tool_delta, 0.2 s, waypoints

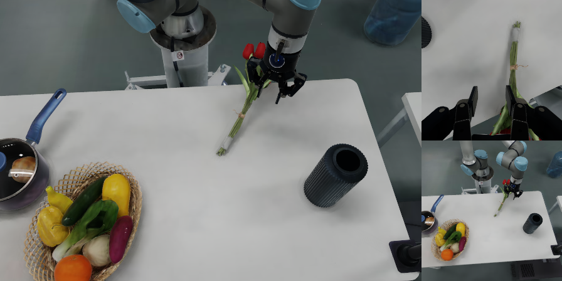R 150 689 493, -5 99 -9, -90 0 43, 46. Camera 858, 1 88 47, 100 -1 0

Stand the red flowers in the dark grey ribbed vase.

R467550555499503510501
